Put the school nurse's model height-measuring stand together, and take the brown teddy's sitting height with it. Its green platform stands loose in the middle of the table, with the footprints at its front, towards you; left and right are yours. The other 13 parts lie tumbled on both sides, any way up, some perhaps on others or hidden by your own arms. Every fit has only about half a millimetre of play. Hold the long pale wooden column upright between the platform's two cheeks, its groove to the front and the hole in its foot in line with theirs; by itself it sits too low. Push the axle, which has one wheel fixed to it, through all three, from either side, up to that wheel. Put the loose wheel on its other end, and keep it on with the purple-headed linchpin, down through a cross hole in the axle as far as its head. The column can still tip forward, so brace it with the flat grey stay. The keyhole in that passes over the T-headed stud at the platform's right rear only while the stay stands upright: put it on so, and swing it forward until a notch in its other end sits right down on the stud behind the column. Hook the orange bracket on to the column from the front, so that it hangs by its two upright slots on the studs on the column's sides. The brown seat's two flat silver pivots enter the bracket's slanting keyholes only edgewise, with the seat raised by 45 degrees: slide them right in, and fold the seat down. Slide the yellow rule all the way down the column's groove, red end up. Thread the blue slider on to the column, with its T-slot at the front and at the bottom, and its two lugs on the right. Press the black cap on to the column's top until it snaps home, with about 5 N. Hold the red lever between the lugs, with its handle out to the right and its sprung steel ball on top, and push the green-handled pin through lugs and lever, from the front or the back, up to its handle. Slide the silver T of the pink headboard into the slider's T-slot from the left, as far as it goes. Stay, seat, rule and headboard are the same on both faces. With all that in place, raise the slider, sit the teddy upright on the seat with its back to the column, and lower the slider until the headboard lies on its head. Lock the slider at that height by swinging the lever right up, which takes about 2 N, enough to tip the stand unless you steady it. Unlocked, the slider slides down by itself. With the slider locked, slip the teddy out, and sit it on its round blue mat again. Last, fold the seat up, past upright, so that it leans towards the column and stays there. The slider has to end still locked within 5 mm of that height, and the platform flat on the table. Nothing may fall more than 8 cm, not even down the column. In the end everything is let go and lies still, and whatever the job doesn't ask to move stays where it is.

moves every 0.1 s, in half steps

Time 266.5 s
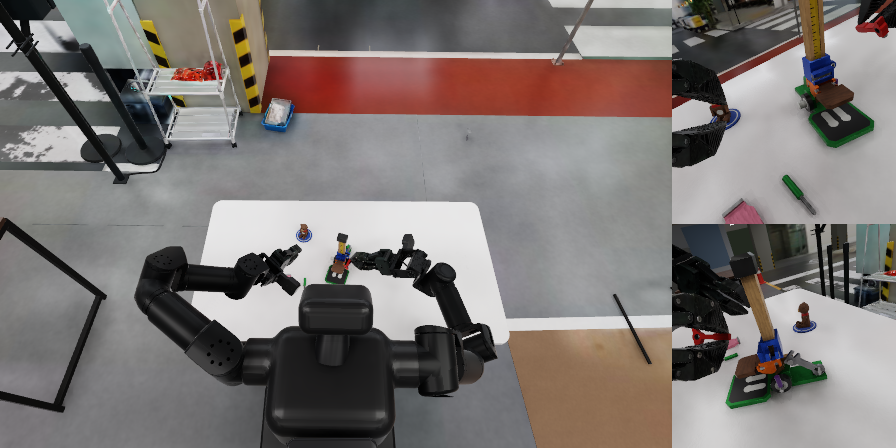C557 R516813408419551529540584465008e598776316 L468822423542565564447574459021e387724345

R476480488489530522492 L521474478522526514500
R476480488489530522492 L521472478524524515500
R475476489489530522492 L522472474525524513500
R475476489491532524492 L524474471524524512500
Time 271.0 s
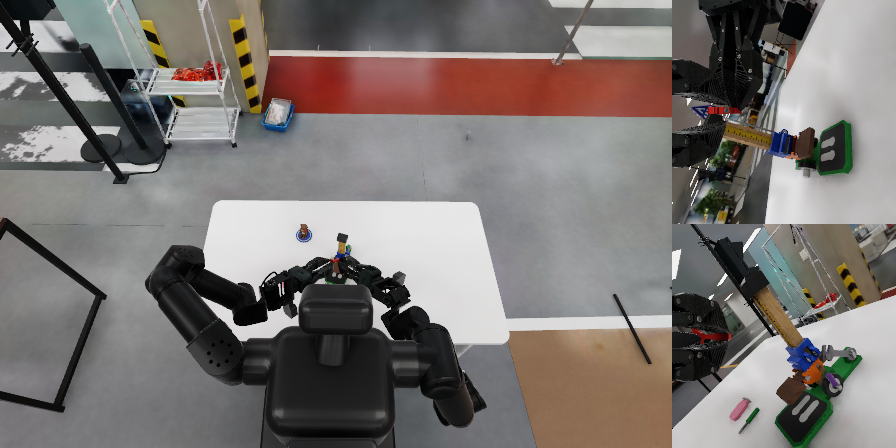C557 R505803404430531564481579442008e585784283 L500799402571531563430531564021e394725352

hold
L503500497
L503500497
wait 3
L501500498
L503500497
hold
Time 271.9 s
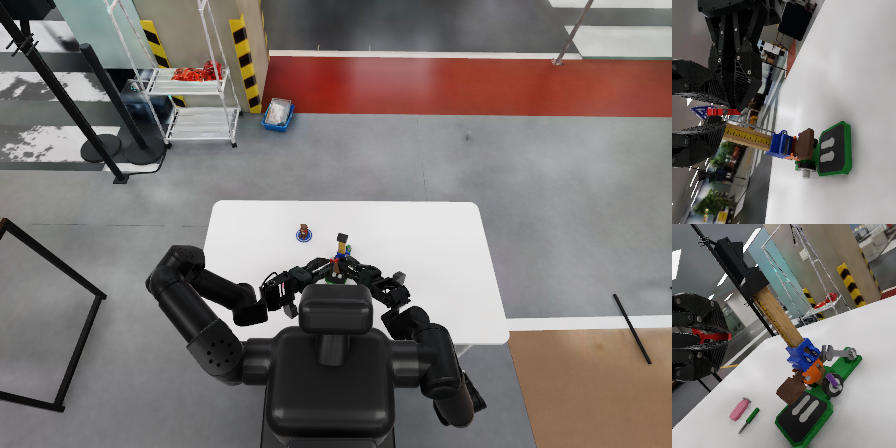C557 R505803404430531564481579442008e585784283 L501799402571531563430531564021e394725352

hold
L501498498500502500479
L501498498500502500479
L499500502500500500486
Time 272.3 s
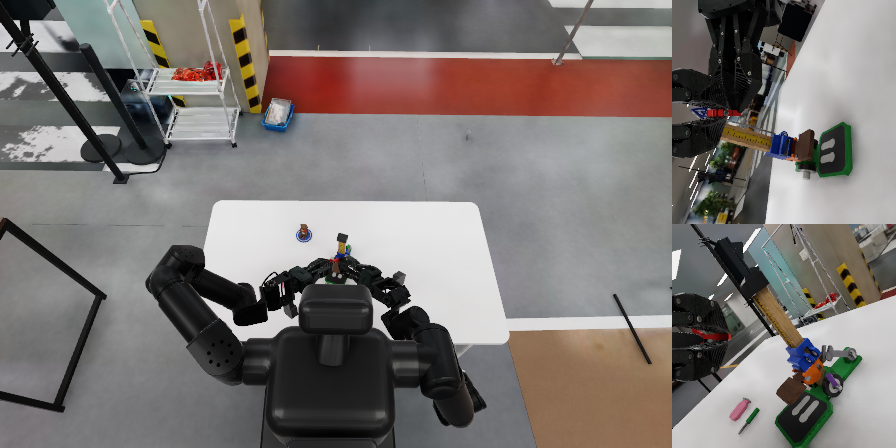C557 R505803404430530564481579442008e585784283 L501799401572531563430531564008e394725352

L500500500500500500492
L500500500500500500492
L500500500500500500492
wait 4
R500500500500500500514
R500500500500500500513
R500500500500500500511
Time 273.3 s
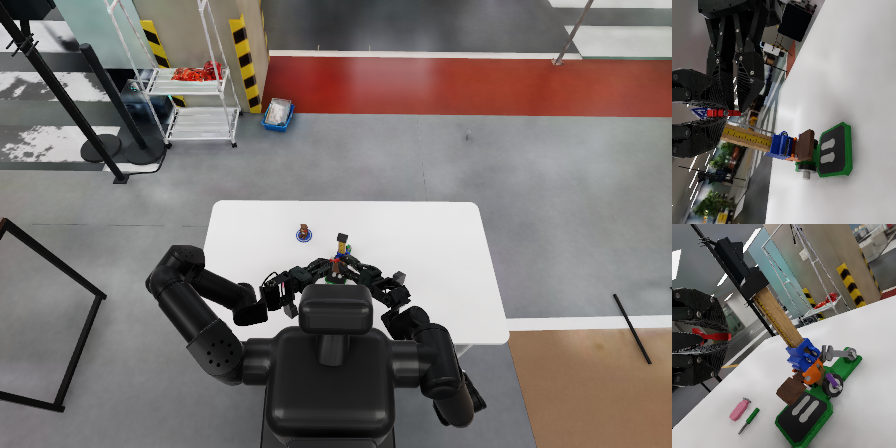C557 R505803404430530564481579442017e585784283 L501799401572531563430531564008e394725352

R500500500500500500505
hold
hold
hold
R509498489
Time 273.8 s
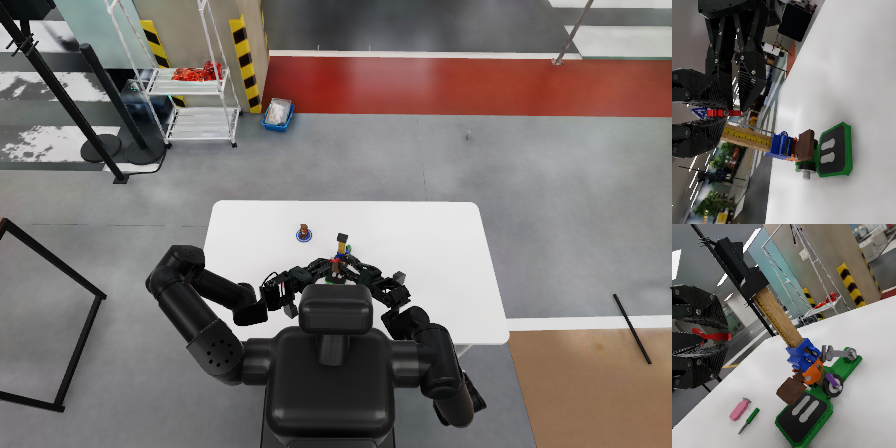C557 R505803404430530564481579442020e585784283 L501799401572531563430531564008e394725352

R517496483
R521498484
R517496489
R515494489
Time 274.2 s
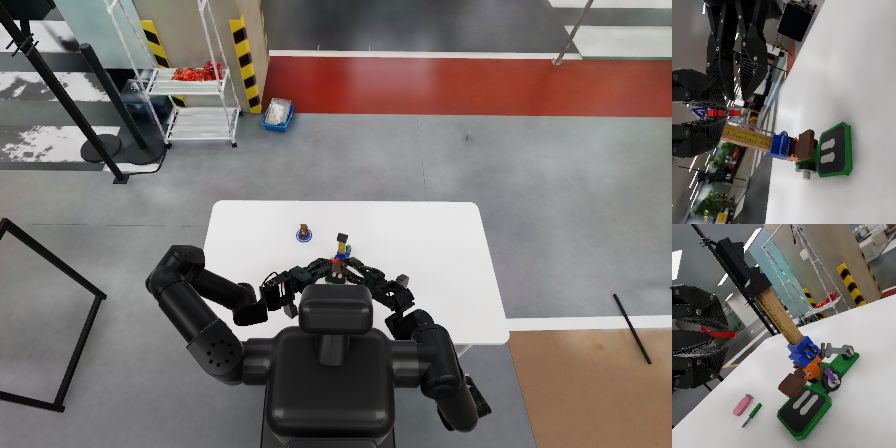C557 R508802401430530564481579442020e587783280 L501799401572531563430531564008e394725352

R513494490
R515496492
R514496493
R508496496
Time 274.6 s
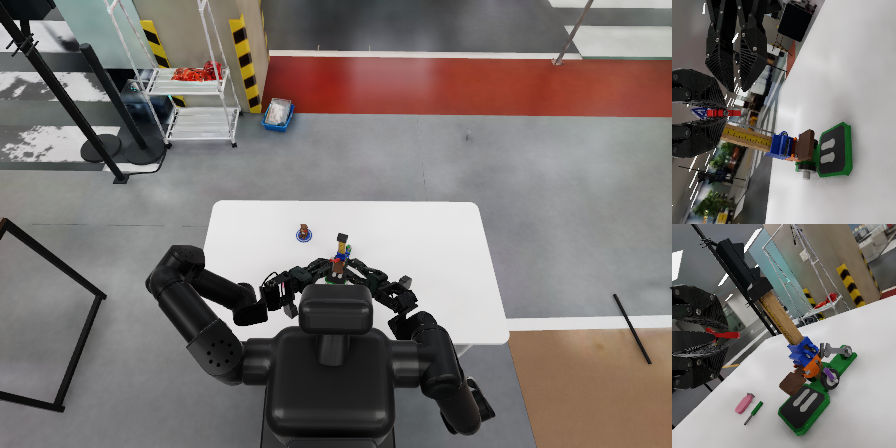C557 R510801399430530564481579442020e589782278 L501799401572531563430531564008e394725352

R504496501
R503498503
R503500503
R503500503
R503500503
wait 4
R502500501504498498500 L500500500494498498492
R503500503507494495500 L499498502490496497492
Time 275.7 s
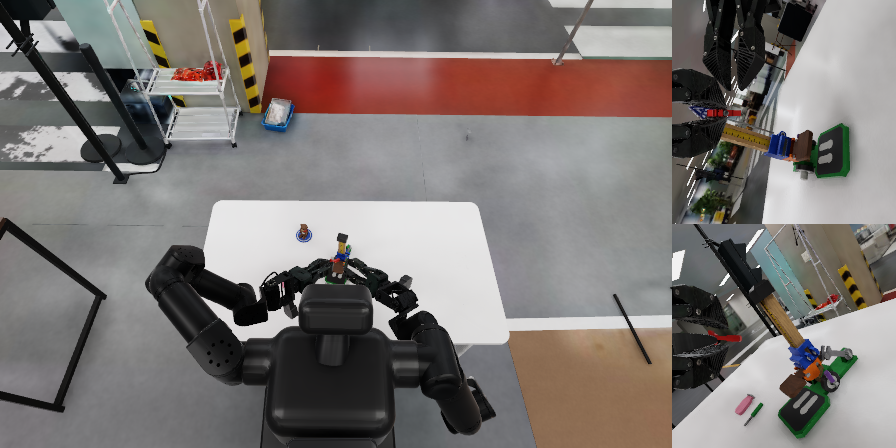C557 R510801399429530564482580443020e590781279 L501800401571532563430534563008e394725352

R506502502516488490500 L499496502482492493492
R504498501524484487500 L500496503473488488492
R504502501526482485500 L503496500469486487492
R501500498527480483500 L503494500469486487492
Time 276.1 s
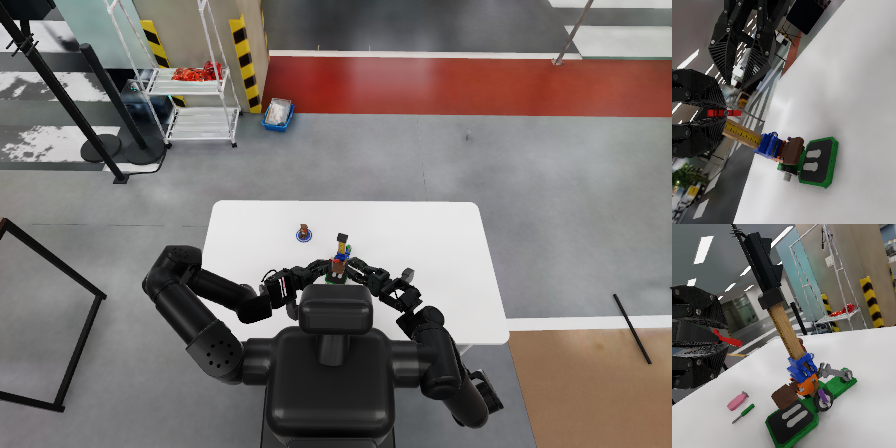C557 R510800400425526560496590456020e596779283 L500800402568539562428550548008e392723351

R501502498528480482500 L503492500468486486492
R501500498527478483500 L503492500468486486492
R503500497527478483500 L503492500469488487492
R504500501527480483500 L502492501469488487492
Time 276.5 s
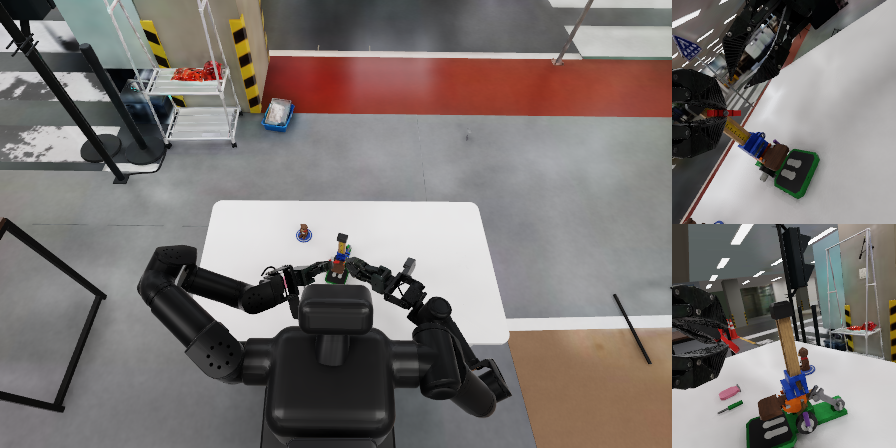C557 R511799400419524554512596476020e602776290 L500801401566548558429566526008e390721349

R501502498527480483500 L503490503469486487492
R503500500527478483500 L503490503470486486492e486504486
R503500497527478483500 L504494501470486486492e487506484
R506500500527480483500 L503498500468484486492
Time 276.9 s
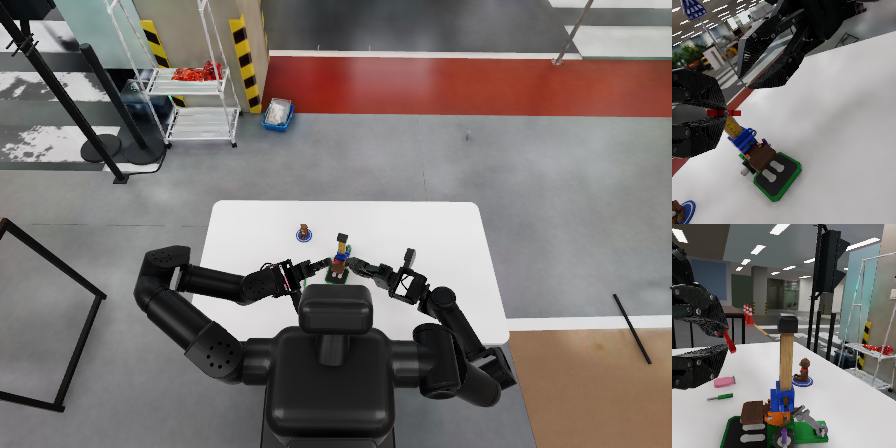C557 R512799400415523547526597498020e606773298 L500801401565555553435576501008e387721346

R503500497527478483500 L504496498468486486492
R501500498527478483500 L500496503469486487492
R501498498527480483500 L498496506469486487492
R503498497526480485500 L499496507469486487492
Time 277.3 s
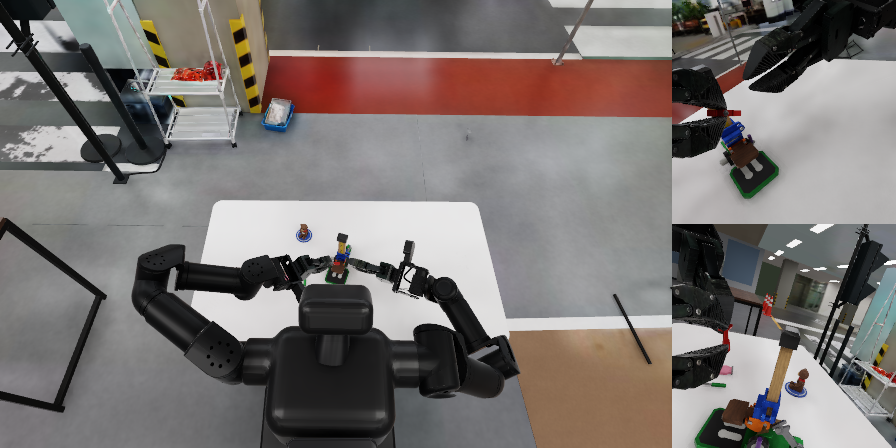C557 R512798400412525539535591522020e608770304 L500801401565561545443579475008e386721345

R501498496526478485500 L499496507469486487492
R501498496527478483500 L498498506469484487492
R501498496527478483500 L498498506468484489492
R501498496527478483500 L497500503468486489492
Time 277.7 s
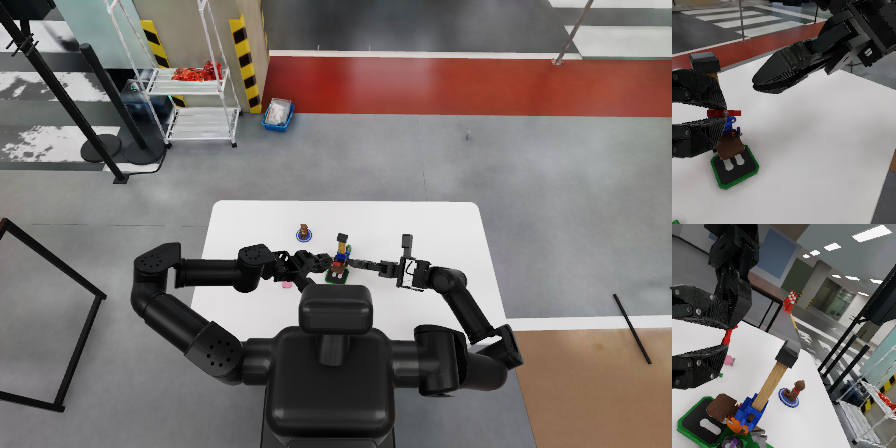C557 R513798400409528532541580545020e611767309 L500801400567565536455574451008e386721344

R501498496527478483500 L498498506469486487492e495512493
R501498496526478485500 L498500506466484487492
R501498496526478485500 L498500506466484487492
R501498496527480483500 L498498506469486487492
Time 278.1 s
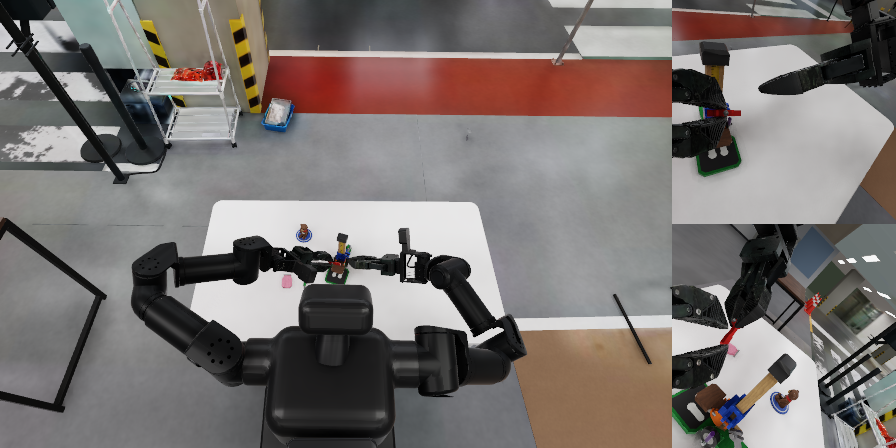C557 R514797400409533524541564565020e613763314 L500801401570566527468563430008e385723344

R500498494527480483500 L498500506469486487492
R501500493527478483500 L498500506468484489492
R502500494527478483500 L497500503468484489492
R502500494526478485500 L500500503468486489492
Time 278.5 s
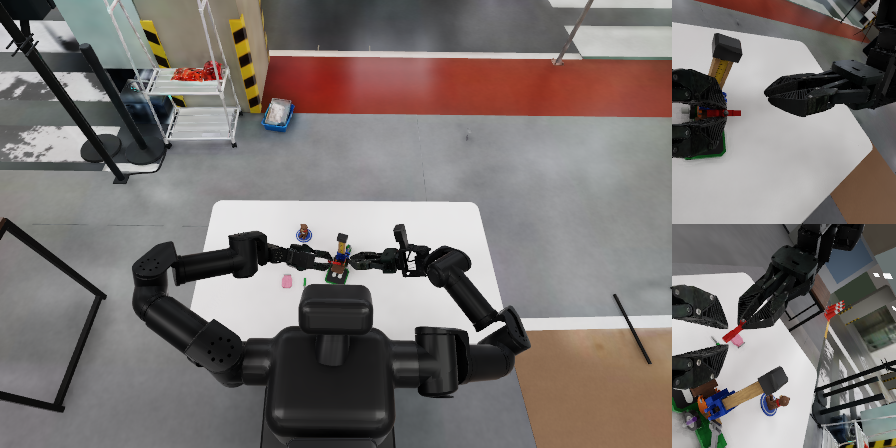C557 R515796400410539519536543582020e615760317 L500801401573565519481546413008e386724344

R502500494526478485500 L499502504466486487492
R501500496525480482500 L499500504468486486492
R501500496525480482500 L497502503469486487492
R501498493527478483500 L499502502469486490492
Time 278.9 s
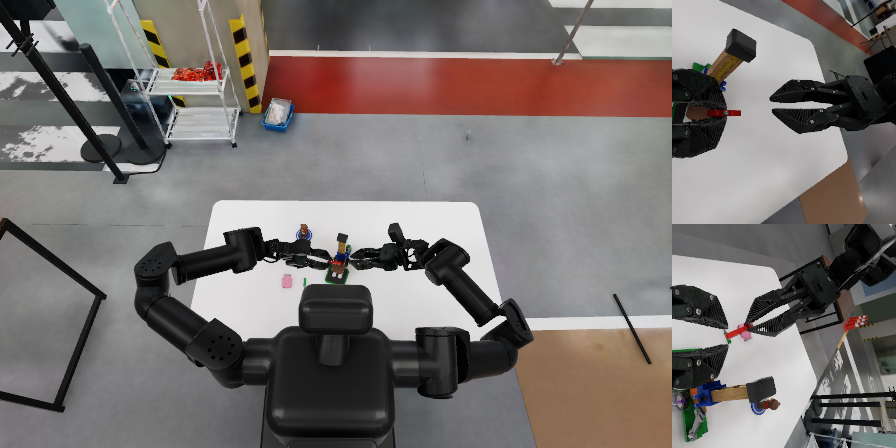C557 R515796400413547515528522594020e616757319 L500801401578562512494525403008e386726344

R502502494527478483500 L500502503478490492492
R502502494526478485500e502494507 L499502504488494495492e500516497
R502502494524478484500e500494506 L499502502494496498492e498512496
R501500496524480484500
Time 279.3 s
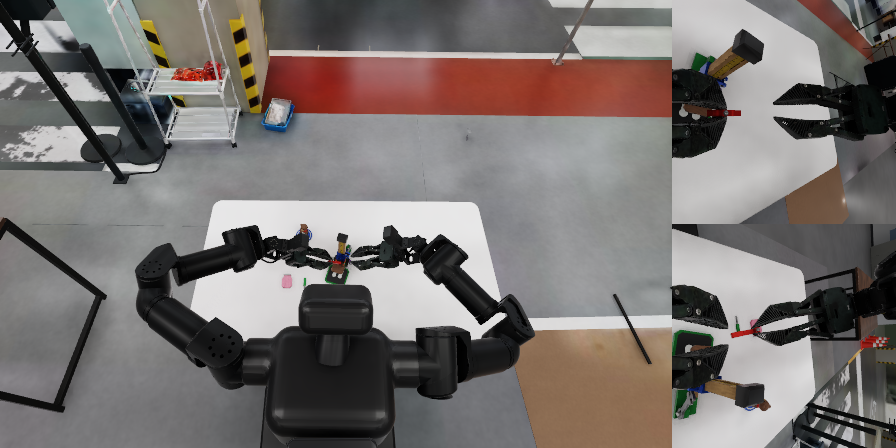C557 R516796400416553512516502599020e617755321 L500801401579560510499518402008e386728344

R501498496526480485500
R502502494524482484500
R494510495515488489500
R485514496507492495500
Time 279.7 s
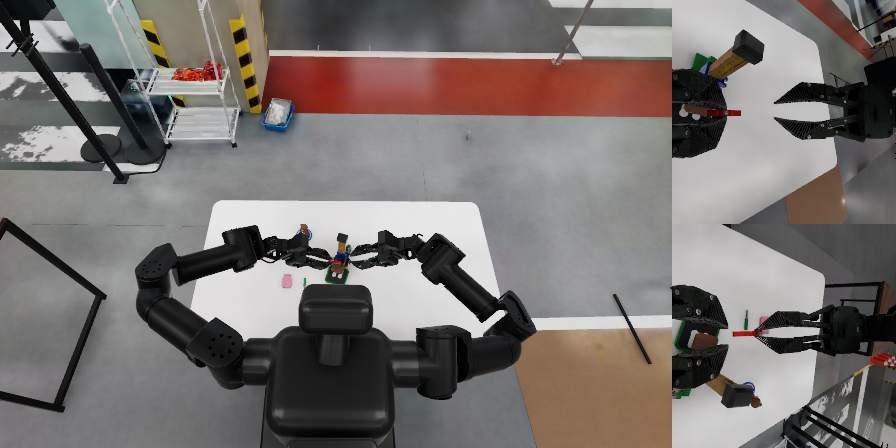C557 R515795401421559512503484599020e617753322 L500801401579560510499517402008e386728344

R484516497
R487516497501496498500
R488514498
R488514498
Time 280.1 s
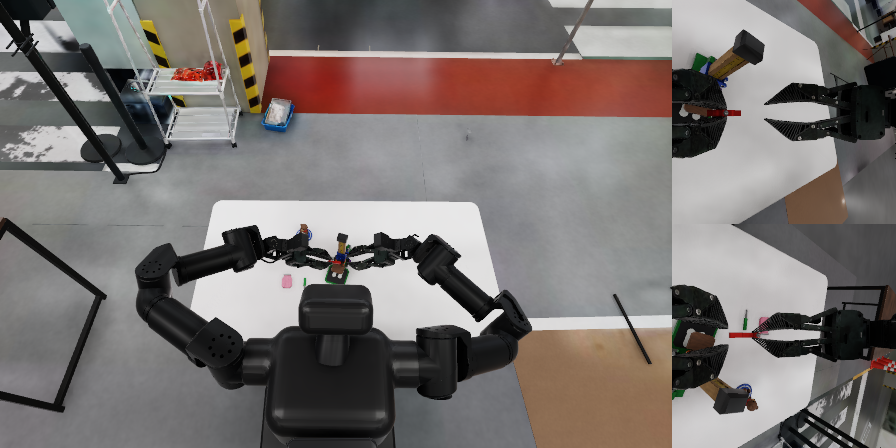C557 R513797401421560512501482598020e615755324 L500801401579560510499517402008e386728344

R487514500
R491512498
R497508497
R501506498
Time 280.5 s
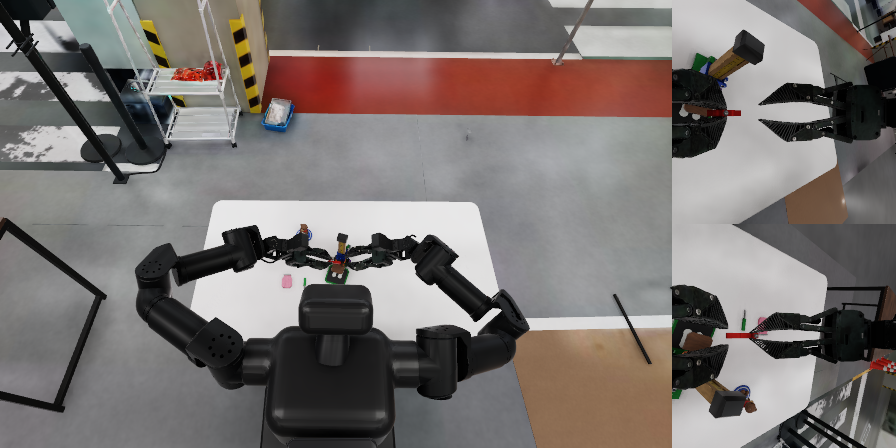C557 R511798401420560512501482598020e615755324 L500801401579560510499517402008e386728344

R501506498
R501506498
R500506500
hold
hold
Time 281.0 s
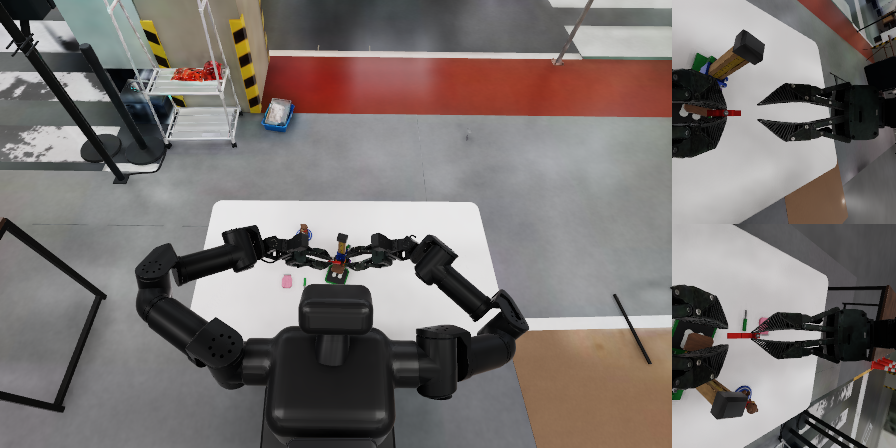C557 R511799401421560511501483598020e614756324 L500801401579560510499517402008e386728344

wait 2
R494506500498500499500
R487510500497502497500
R482512500497500497500
R480508502500500497500
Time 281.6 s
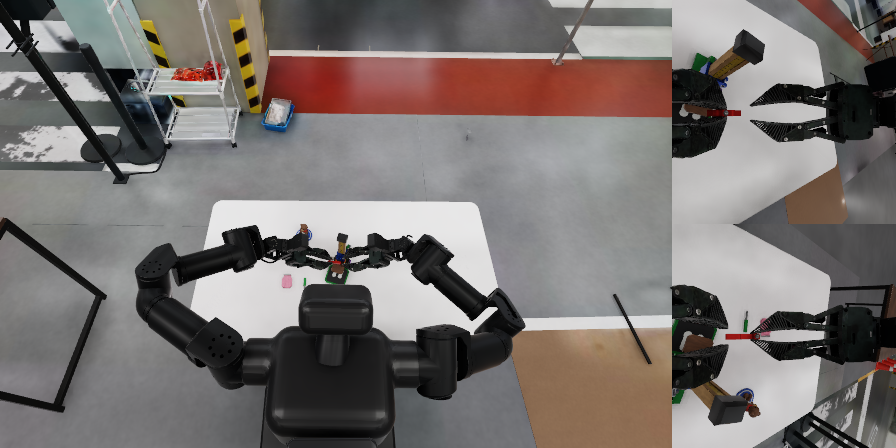C557 R509801401422562511501484599020e613757326 L500801401579560510499517402008e386728344

R489506501
R490504502
R489506501
R487508503
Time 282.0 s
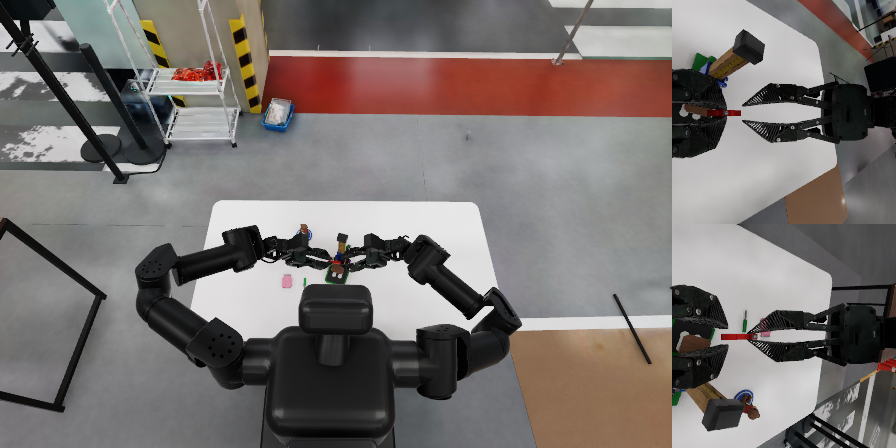C557 R507803401422562511501484599020e611758327 L500801401579560510499517402008e386728344

R487508503
R489508504
R493504502
hold
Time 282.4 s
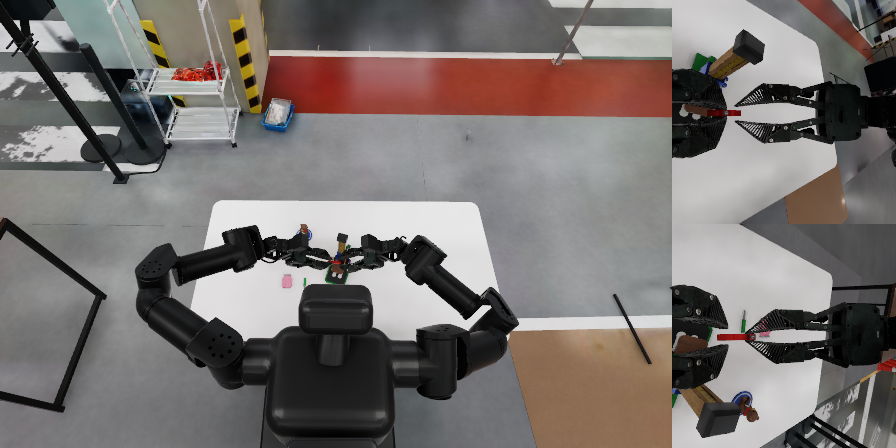C557 R506804401422562511501484599020e610759328 L500801401579560510499517402008e386728344

hold
hold
R499498502500500500480
R500500500500500500480
R500500500500500500486
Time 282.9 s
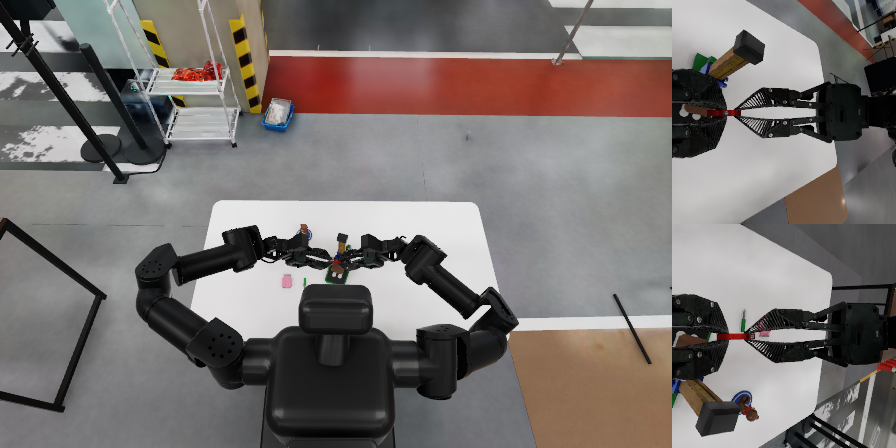C557 R505804401422562511501484599007e610759328 L500801401579560510499517402008e386728344

R500500500500500500493
R500500500500500500493
R500500500500500500493
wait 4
L500500500500500500514
L500500500500500500512
L500500500500500500510
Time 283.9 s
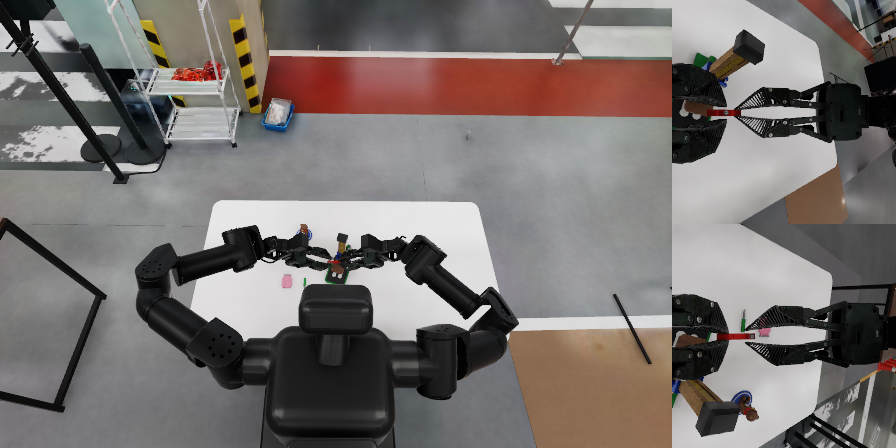C557 R505804401422562511501484599007e610759328 L500801401579560510499517401017e386728344

hold
hold
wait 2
L487488500
L474478499
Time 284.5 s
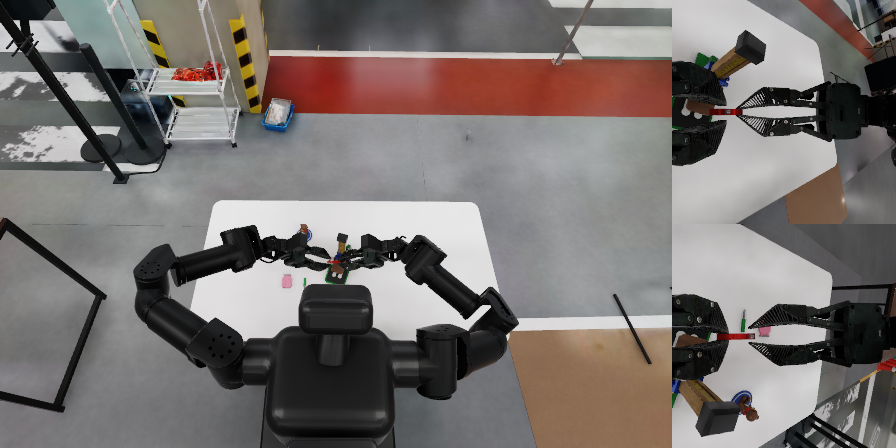C557 R505804401422562511501484599007e610759328 L499800401579560510499517401018e386728343

L470474501
L472474500
L486484498
L498494499
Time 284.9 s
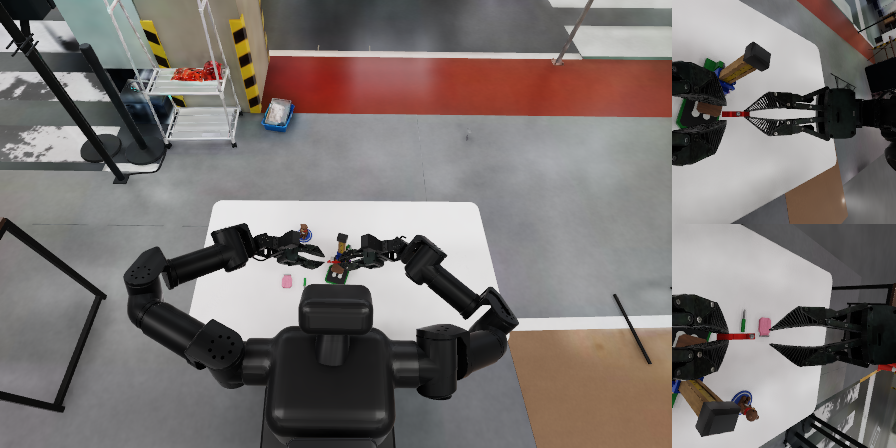C557 R505804401422562511501484599007e610759328 L493797401579561510500517401018e383726339

L505498497
L504498498
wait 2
R510506503498502496493 L500504500502504501500
R518514507495504493493 L496506502503508503500
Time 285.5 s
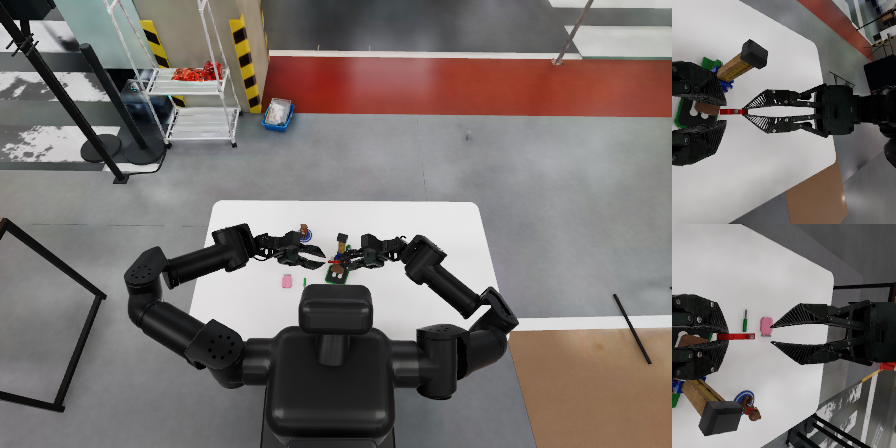C557 R506805402423563511502485599007e610759328 L494797400579561509497518402018e383726340

R536528517494510485493 L489516507505518509500
R551540527491516479493 L486524507508526512500
R533524520494510485493 L492514509505516507500
R533524520493510484493 L488516508504516508500
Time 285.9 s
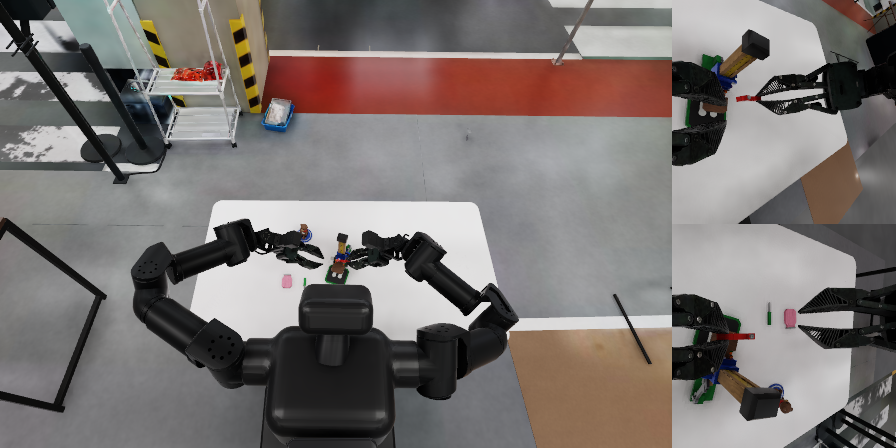C557 R515811406433573514509490599007e610757330 L492800400576565500482521404018e386726344

R540536521490514478493 L485522506508526512500
R530526517494512485493 L488516511506518508500
R529526519494510485493 L487518510505516509500
R543536526491514479493 L484522507508524512500
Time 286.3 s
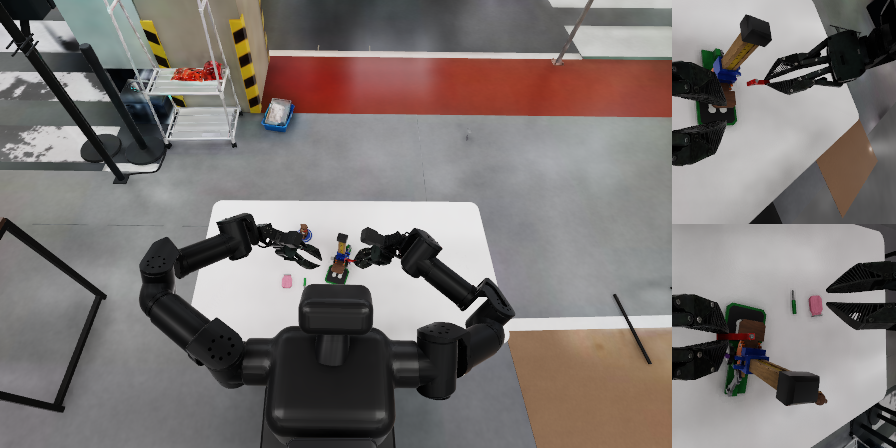C557 R523818410445582515518494598007e608756334 L489804401570571491465523409018e389726348

R533526520492512485493 L489516507506520508500
R533526520493512484493 L487518510505520509500
R545538524490514478493 L482526509507528514500
R527524518493510486493 L489518509505518509500
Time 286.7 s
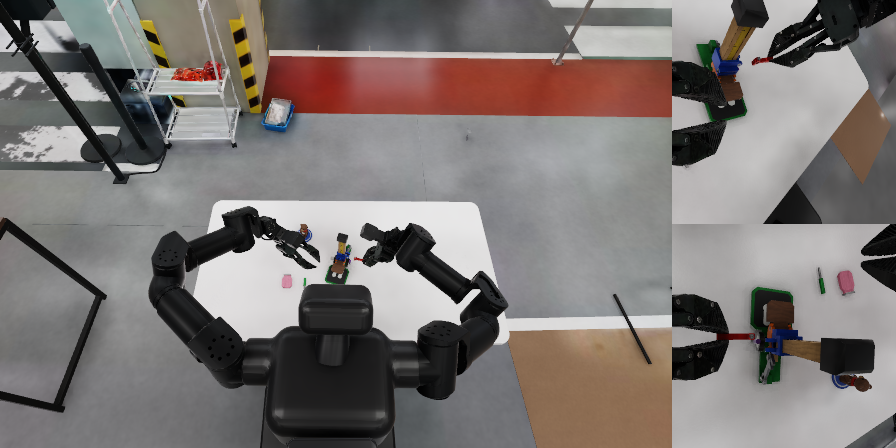C557 R531825415457589515526497596007e604756339 L487808402563576483448524418018e395727353

R505514512496506492493 L488520508506518508500
R500516516496506492493 L482528503508528512500
R488512514497502495493 L482532506508530515500
R482506509 L482532509508530515500
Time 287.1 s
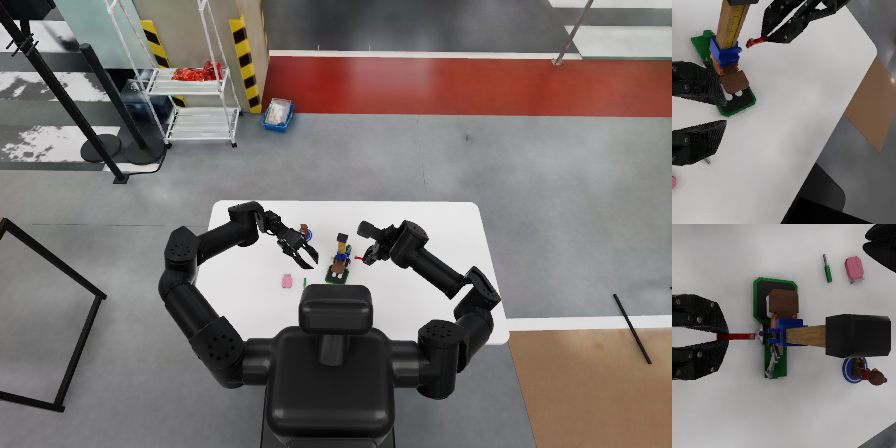C557 R531827417462591514529498596007e600756342 L484813402552582476431523431018e401728357

R487502503 L481530510508532515500e542520525
L481530510510532516500e545520524
L485526511510530513500
L484526510510532513500
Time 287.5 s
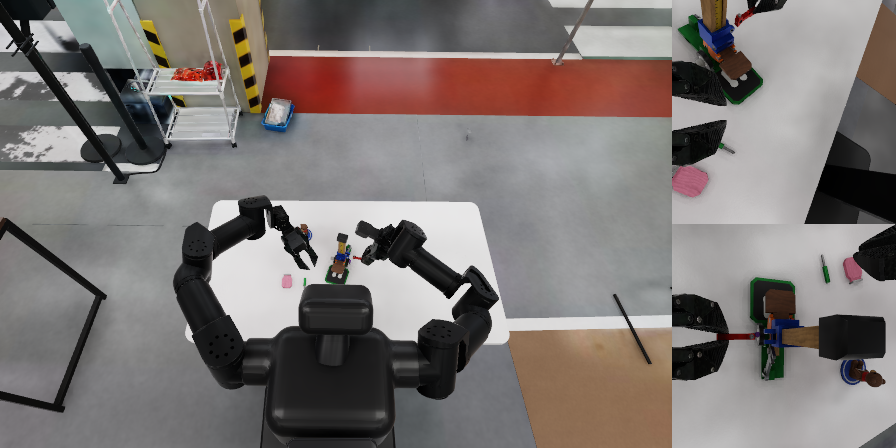C557 R530828417461591514529498596007e599756343 L481818404536589471415519452018e410731362

L481528510508532515500
L481530510508530515500
L481530510508530515500
L479528509508532515500
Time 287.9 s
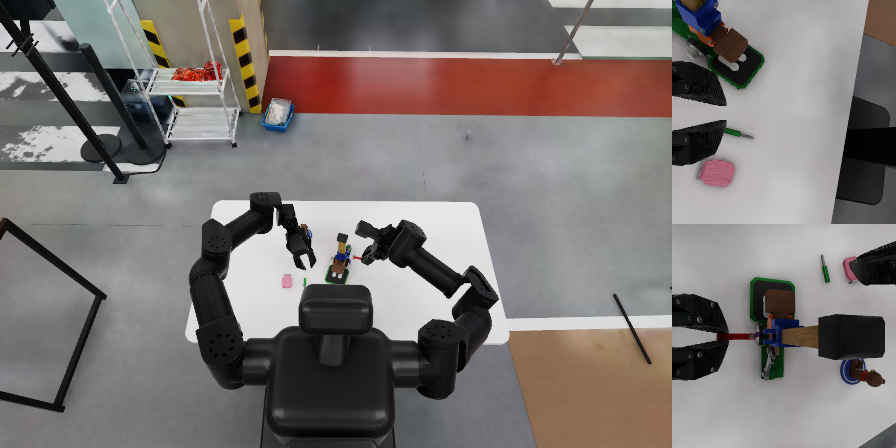C557 R530828417462591514529498596007e599756343 L477824405520593470404512474018e421733366

L482528509508532515500
L484528510508532515500
L484532507508528515500
L485534506507524514500
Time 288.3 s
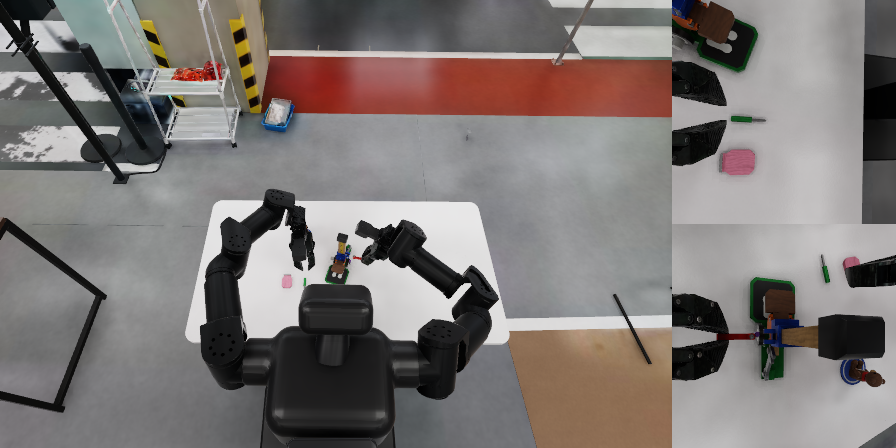C557 R530828417462591514529498596008e599756343 L474830407503596474400503497018e432735369

L490534499504514508500
L497530497502506504500
L494526498
L497520497
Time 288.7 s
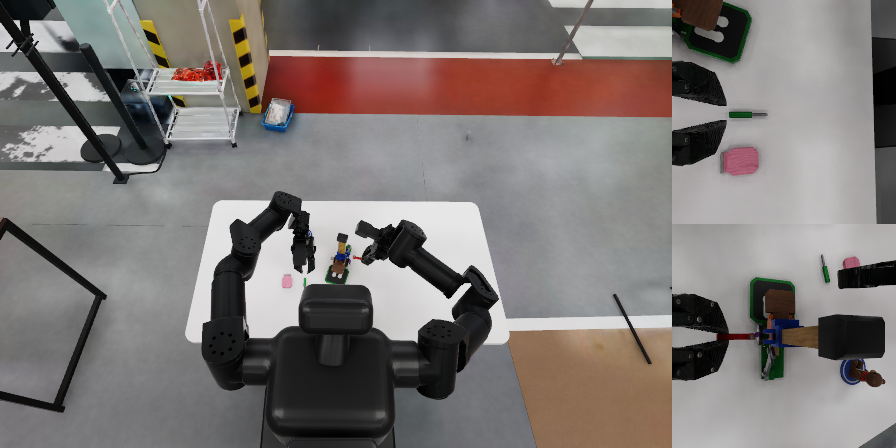C557 R530828417461591514529498596008e599756343 L474835406500597475400500502018e438738369

L495518496500502500500
L497512497
L497512497
L497514497
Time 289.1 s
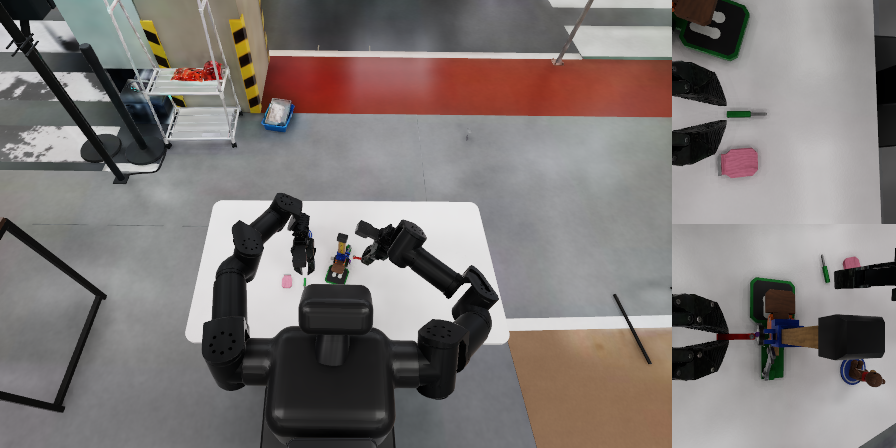C557 R530828417462591514529498596008e599756343 L473837406500597475400501503018e439739368

L497516497
L498510499
L497504500e498512496
Le495510496
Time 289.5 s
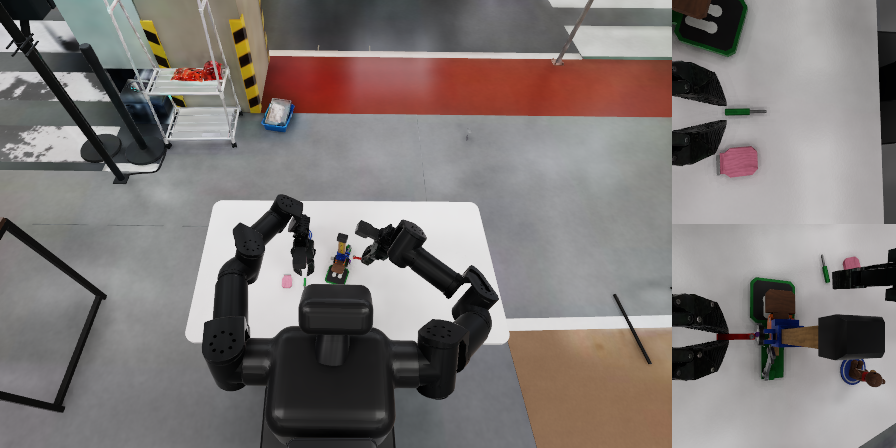C557 R530828417462591514529498596008e599756343 L473839406498597475400499504018e440741368

hold
hold
hold
hold
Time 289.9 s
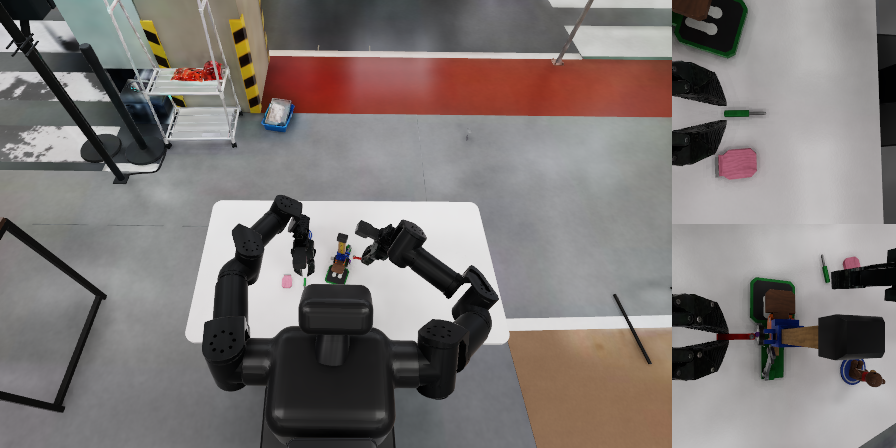C557 R530828417462591514529498596008e599756343 L473839406500597475400500503018e440741368

hold
hold
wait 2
L498512499
L498522496
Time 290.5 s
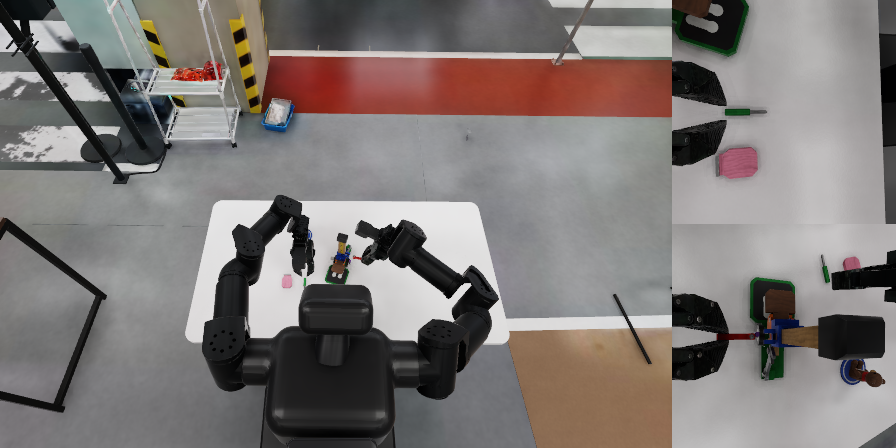C557 R530828417462591514529498596008e599756343 L473840406500597475400500503018e441742368

L501516496
L500514497
L501514498502498501500
L500516497e505508497
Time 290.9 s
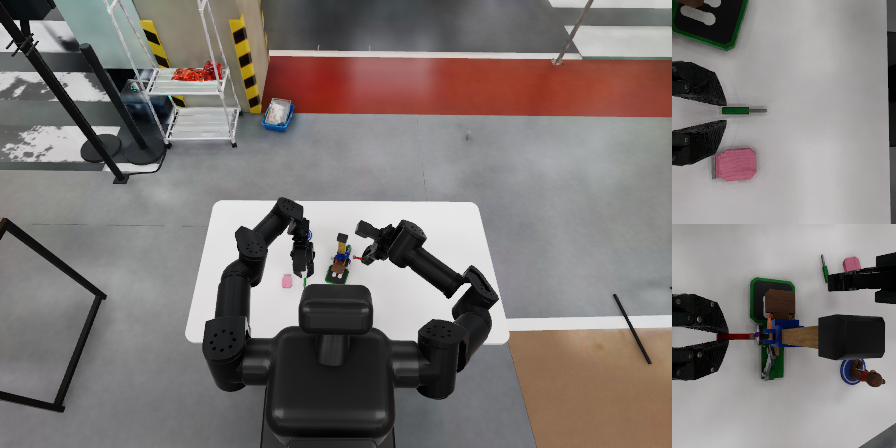C557 R530828417462591514529498596008e599756343 L472844406499597476400499502018e442743367

L504510495e513508497
L505508497e520506498
L505508497
L503510497e520504498
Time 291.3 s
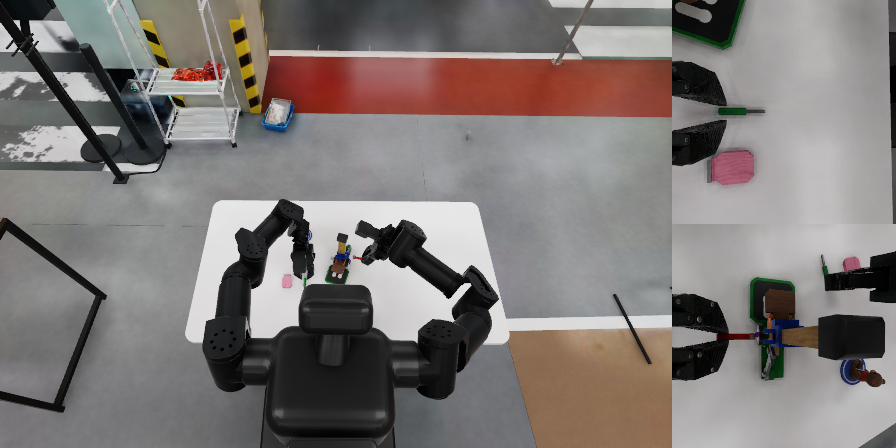C557 R530828417462591514529498596008e599756343 L472845405499597475400500502018e443744367

L503512497e523504498
L503506497e518504500
hold
L503500500498500499481e513500500
